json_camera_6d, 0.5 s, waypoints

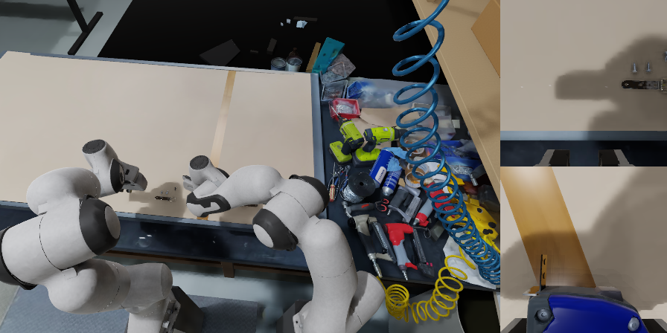R -187 139 1239, -3 55 84, 90 38 -22, 63. L -495 92 1127, -2 55 83, 100 9 -4, 19. Camera 1154, 2 -55 -83
{"right": {"position": [-0.187, 0.139, 1.239], "rotation": [0.434, -0.747, 0.504, 0.900, 0.378, -0.215], "gripper": 0.063}, "left": {"position": [-0.495, 0.092, 1.127], "rotation": [0.097, -0.829, 0.551, 0.995, 0.092, -0.037], "gripper": 0.019}}

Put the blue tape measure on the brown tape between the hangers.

{"right": {"position": [-0.194, 0.143, 1.242], "rotation": [0.422, -0.752, 0.506, 0.906, 0.361, -0.219], "gripper": 0.058}, "left": {"position": [-0.495, 0.092, 1.127], "rotation": [0.097, -0.829, 0.551, 0.995, 0.092, -0.037], "gripper": 0.019}}
